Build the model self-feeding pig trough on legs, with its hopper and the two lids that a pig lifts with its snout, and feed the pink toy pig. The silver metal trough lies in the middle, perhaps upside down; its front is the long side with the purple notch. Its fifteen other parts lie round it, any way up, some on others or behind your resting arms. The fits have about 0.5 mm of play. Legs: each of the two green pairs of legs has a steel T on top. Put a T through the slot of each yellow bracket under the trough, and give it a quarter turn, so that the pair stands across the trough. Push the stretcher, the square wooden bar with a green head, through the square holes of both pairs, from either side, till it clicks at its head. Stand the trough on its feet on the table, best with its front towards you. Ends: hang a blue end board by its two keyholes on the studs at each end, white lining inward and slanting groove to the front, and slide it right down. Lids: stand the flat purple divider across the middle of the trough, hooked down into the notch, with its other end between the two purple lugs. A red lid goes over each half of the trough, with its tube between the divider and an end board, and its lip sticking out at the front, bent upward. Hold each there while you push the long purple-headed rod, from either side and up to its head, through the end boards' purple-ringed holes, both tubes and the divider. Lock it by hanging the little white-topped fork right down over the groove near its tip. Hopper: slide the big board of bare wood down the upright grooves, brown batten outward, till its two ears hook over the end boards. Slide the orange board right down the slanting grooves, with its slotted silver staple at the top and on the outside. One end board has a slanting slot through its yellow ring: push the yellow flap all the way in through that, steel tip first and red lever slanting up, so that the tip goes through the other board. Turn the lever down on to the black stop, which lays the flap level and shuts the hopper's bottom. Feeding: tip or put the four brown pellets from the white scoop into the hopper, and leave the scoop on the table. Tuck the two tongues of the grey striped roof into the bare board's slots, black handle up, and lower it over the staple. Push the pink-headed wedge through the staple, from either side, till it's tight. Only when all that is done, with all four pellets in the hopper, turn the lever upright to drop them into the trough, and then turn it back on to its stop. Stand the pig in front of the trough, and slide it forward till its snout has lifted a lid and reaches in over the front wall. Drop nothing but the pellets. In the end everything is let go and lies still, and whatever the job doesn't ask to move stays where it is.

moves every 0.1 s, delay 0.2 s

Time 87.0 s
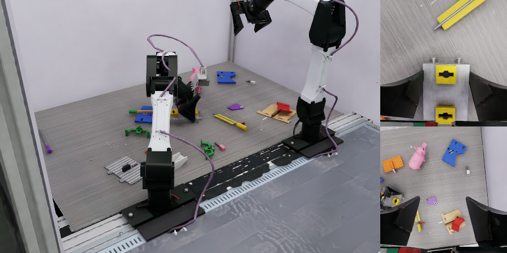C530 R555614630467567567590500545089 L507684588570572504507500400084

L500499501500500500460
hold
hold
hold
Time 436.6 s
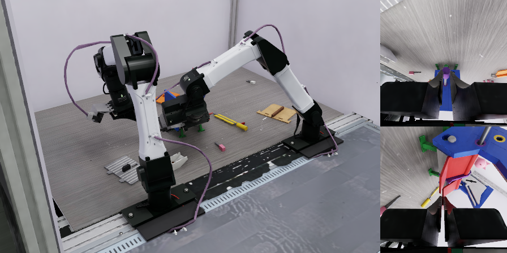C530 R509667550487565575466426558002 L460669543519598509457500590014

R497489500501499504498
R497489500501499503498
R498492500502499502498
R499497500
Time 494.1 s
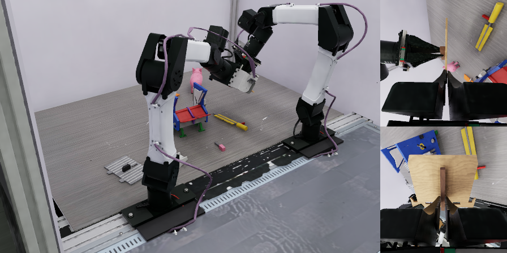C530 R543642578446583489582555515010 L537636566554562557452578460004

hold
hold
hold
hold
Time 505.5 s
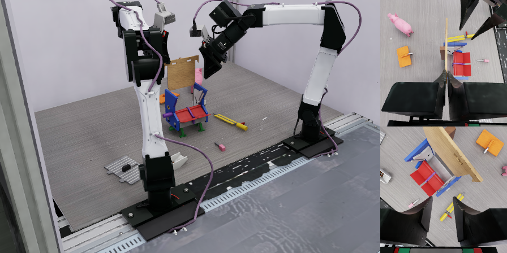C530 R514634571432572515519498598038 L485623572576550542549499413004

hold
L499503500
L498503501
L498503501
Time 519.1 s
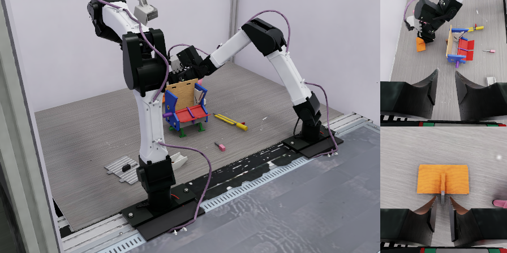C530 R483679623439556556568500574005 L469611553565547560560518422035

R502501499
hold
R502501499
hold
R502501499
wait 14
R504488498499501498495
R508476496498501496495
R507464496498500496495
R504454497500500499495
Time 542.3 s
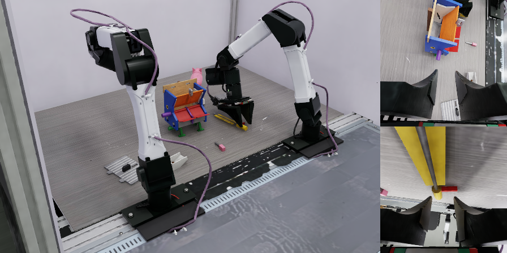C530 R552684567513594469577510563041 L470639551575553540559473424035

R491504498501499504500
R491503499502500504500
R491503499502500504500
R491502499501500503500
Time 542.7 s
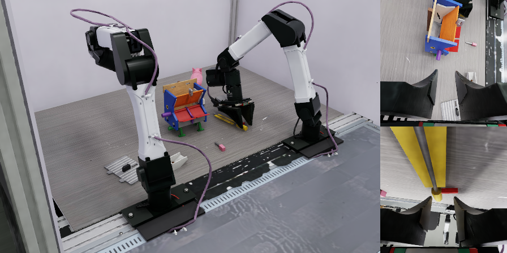C530 R552685567513594469577510563041 L470639551575553540559473424035

R492501500501500503500
R494500501
R496500501
R497500501
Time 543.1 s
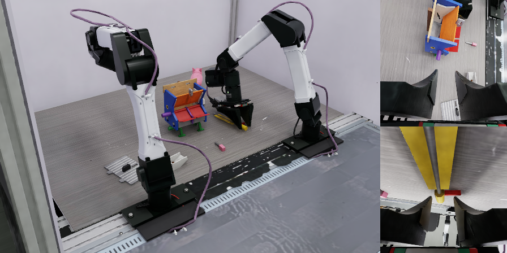C530 R550685566511595470577511563041 L470639551575553540559473424035

R498499501
hold
hold
R499499501500499500460
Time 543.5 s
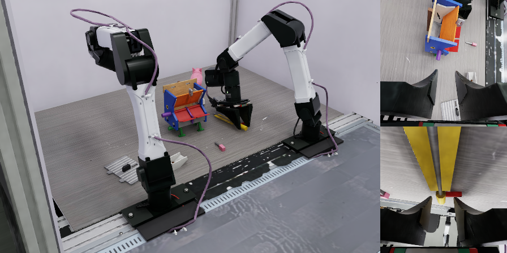C530 R550685566511595470577511563041 L470639551575553540559473424035

R499499501500499500460
R499499501500499500472
R500499501500500500485
R500499501500500500485
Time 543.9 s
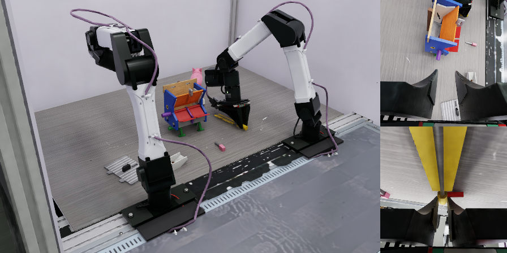C530 R550685566510595470577512563015 L470639551575553540559473424035

R500499501500500500485
hold
hold
hold
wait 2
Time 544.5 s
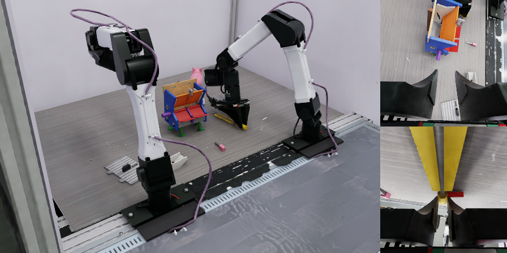C530 R549685566510595470577512563015 L470639551575553540559473424035

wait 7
R501481500
R501462500
R502453502502498500490
R503451504504496501490
R513457527512481503490
R521464551519467504490
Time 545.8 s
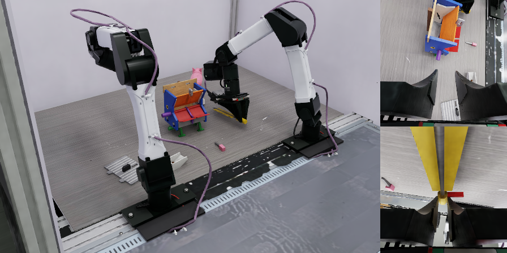C530 R548675567509595471576512563015 L470639551575553540559473424035

R525480562519458500490
R526493565517455496490
R526513553511457491490
R526528542506460487490
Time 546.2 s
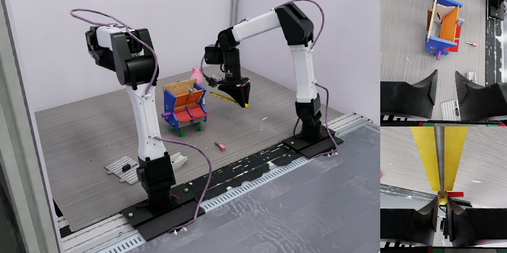C530 R552667580512599488554504584015 L470639551575553540559473424035

R518536529502470488490
R512539522500478492490
R506537516501487496490
R503536513502492499490
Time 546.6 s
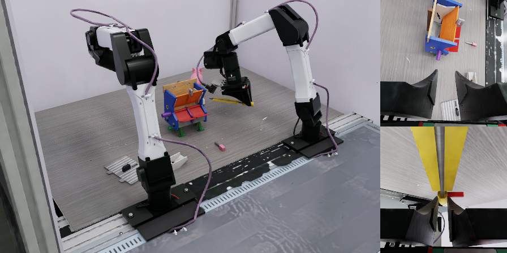C530 R557675587526596494525499597015 L470639551575553540559473424035

R503529510503495499490
R503523507503497499490
R503516507503498499490
R503513506503499499490
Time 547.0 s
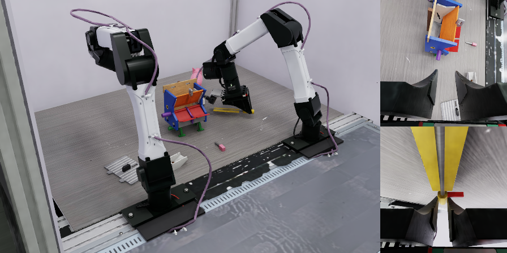C530 R558683588528596494519501598015 L470639551575553540559473424035

R504511506503499499490
R505509505503499499490
R505508505503499499490
R505507505503499498490
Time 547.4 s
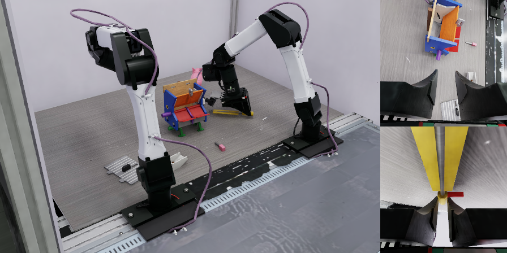C530 R557684589527596494519501598015 L470639551575553540559473424035

R505506505503499498490
R505506505503499498490
R504506504
R503504503
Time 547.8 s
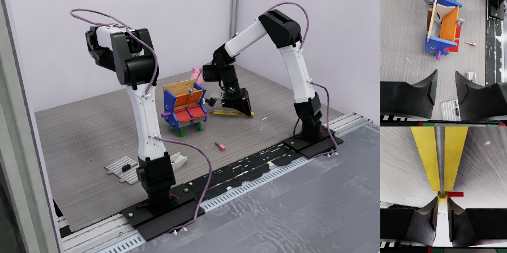C530 R558685589528596495519499598015 L470639551575553540559473424035

R501502503
R501501502
R501501502
R500501501
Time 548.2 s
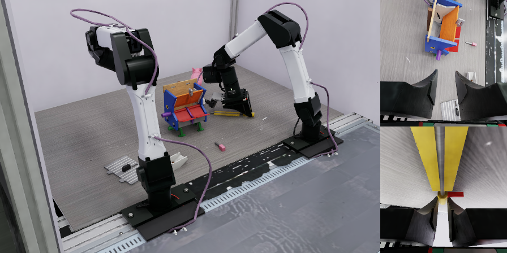C530 R559686589529596496518498598015 L470639551575553540559473424035

R500501501
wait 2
R500501500500500500532
R500501500500500500532
R500501500500500501529
R499499498
R499498498
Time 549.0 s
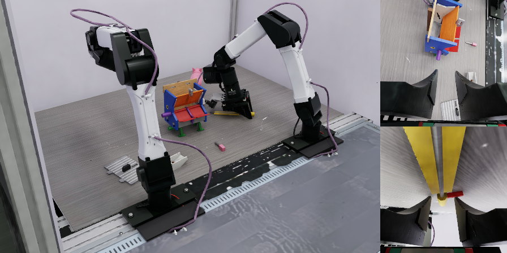C530 R559686590529596498518497598046 L470639551575553540559473424035

R499498498
R499498498
R493490496
R487481493499500504500
R487474492499501503500
R488467493498501502500
R482461492498500504500
R479459489497500506500
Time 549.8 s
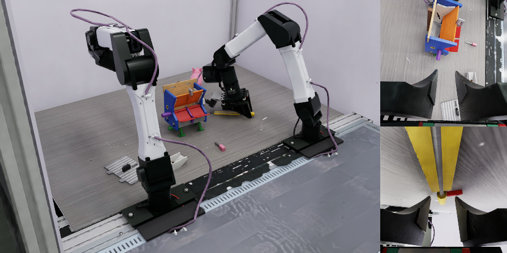C530 R558684590528596498518497598046 L470639551575553540559473424035

R490473491492502516500
R505488492487505526500
R515494493486506532500
R515496498488506536500
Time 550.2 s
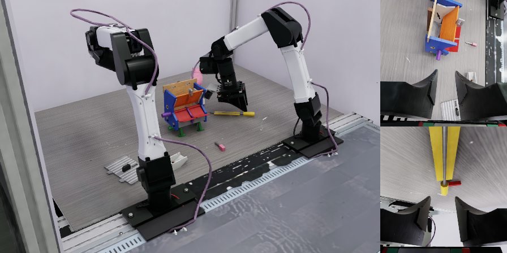C530 R555677589518598493519504598046 L470639551575553540559473424035

R501494499493503539500
R493493498496500541500
R490491498500498542500
R490490500503498542500
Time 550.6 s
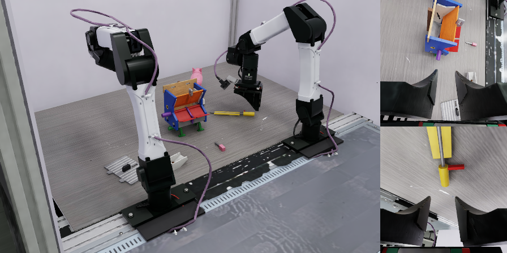C530 R565677588488598483526520594046 L470639551575553540559473424035

R490488503508498543500
R488486504512497543500
R487484504517497543496
R487482505520497543500
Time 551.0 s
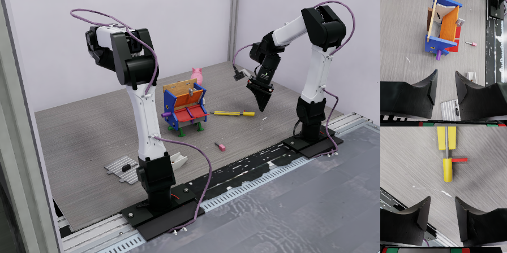C530 R569677587456589488523524594046 L470639551575553540559473424035

R487481506521497538500
R488481507521496533500
R487481508520495527500
R488482507519496524500
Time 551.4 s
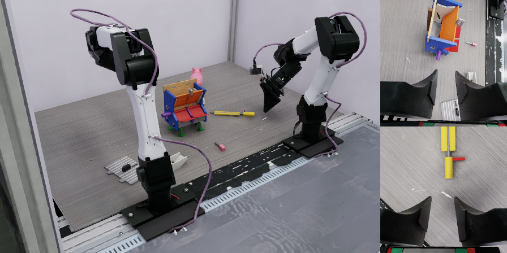C530 R572675586431572504521515597043 L470639551575553540559473424035

R491483509520497521500
R494484511521499519500
R487493508514498514500
R479502504506497509500
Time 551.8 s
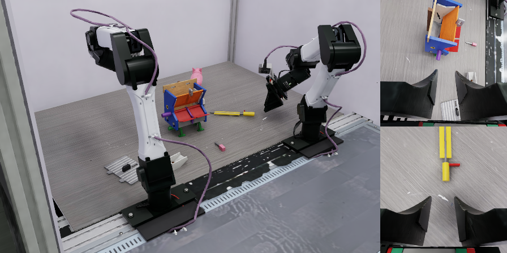C530 R573674587421560516521502598043 L470639551575553540559473424035

R478501502502496506500
R482496503501497506500
R490493507502499505500
R493492506502500504500
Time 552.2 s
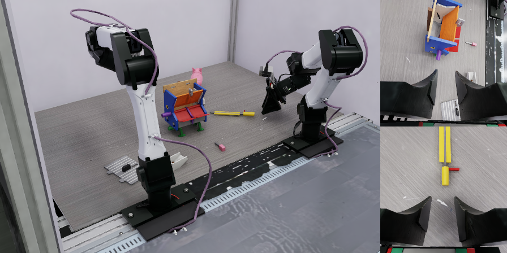C530 R569677586419556516519500598043 L470639551575553540559473424035

R493493504501499504500
R493494502501499504500
R494494502501498503500
R494495500500498503500
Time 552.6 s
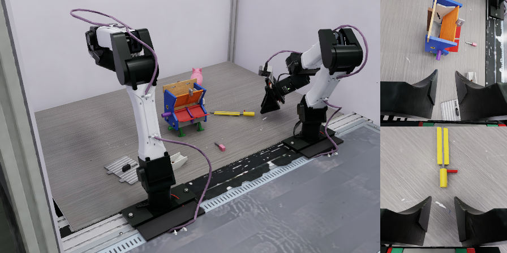C530 R569676588419555518521498598043 L470639551575553540559473424035

R495496499500498503500
R496496500
R498496500
R499498500
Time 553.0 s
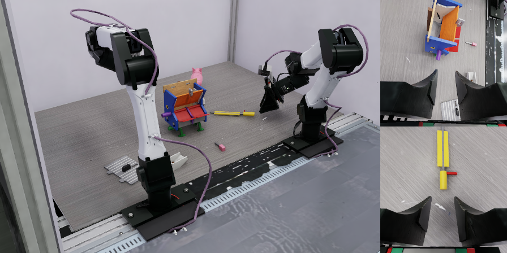C530 R568675588417553517519499598043 L470639551575553540559473424035

hold
hold
hold
hold
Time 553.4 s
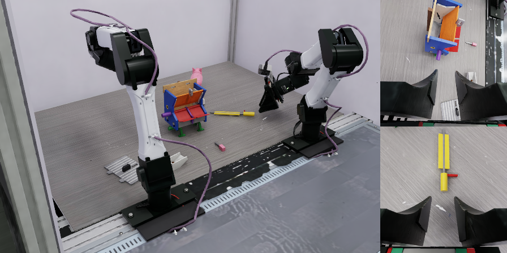C530 R567675588416552517519499598043 L470639551575553540559473424035

R496499506500500501500
R493498510
R491497513500499503500
R491494514501500503500
R493497511500500502500
R494498506499500502500
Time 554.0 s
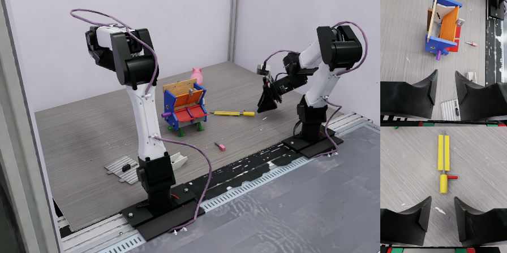C530 R566676589416552514518502598043 L470639551575553540559473424035

R494502503497500501500
R495504502496500501500
R494504501496500500500
R496502502
